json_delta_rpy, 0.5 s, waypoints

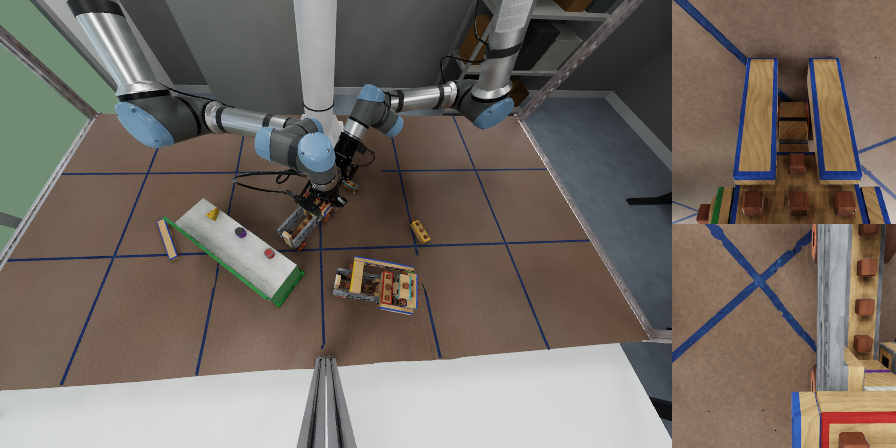R 480 35 174, -16 14 -98, -63 -78 0, 15. L 396 33 184, 55 -45 -70, 63 78 -1, 77. Camera 857 1 809, -41 7 -91, 6 100 5

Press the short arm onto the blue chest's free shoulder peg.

{"right": {"position": {"x": -1.0, "y": -1.2, "z": -1.2}, "rotation": {"roll": 0.0, "pitch": 0.6, "yaw": 0.0}, "grip": 0.35}, "left": {"position": {"x": 1.9, "y": 0.7, "z": 0.0}, "rotation": {"roll": 0.4, "pitch": -0.1, "yaw": 0.1}, "grip": 1.00}}
